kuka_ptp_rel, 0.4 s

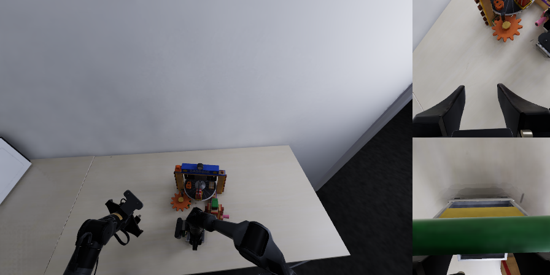R joints 57 121 -78 1 53 -28, 212 24 26, 0 -1 -100, 100 -8 0, 70. L joints -8 55 -55 0 64 34, 227 267 270, 53 -7 -84, -59 -75 -31, 46. Camera -40 7 971, 69 -4 -72, -3 -100 2

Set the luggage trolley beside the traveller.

R: PTP_REL {A1 -0.09, A2 -0.23, A3 -0.11, A4 0.38, A5 0.29, A6 0.17}
R: GRIP(87.6)
L: GRIP(46.8)
